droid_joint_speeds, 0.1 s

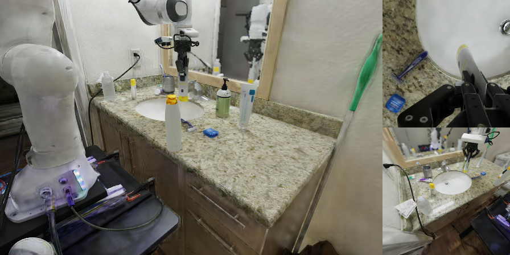R joints 6 6 4 -118 -3 124 71, 559 96 179, -1 -3 -100, 87 49 -2, 13. Camera -85 -583 379, 65 62 -44, 70 -72 2

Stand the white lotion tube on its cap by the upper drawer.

[-0.27, -0.15, -0.24, -0.17, 0.03, 0.03, -0.52, 1.00]
